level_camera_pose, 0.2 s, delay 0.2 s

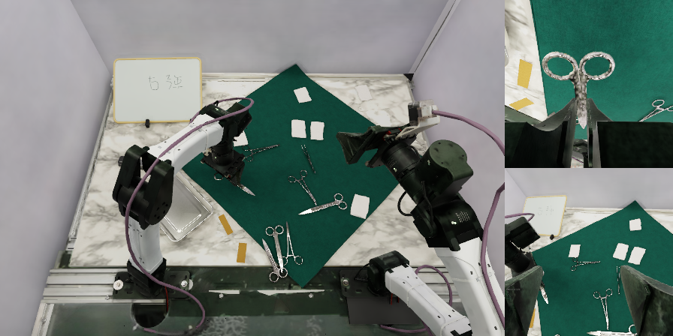R 235 583 421, -41 6 91, 88 28 38, 88. L -45 859 449, -2 100 -1, 61 2 80, 12. Camera 946, 1 87 49, 100 -1 0
R559646355459506591588528538088 L489715362498600499561502580012

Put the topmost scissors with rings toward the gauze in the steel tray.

L459714357499600499569501572000
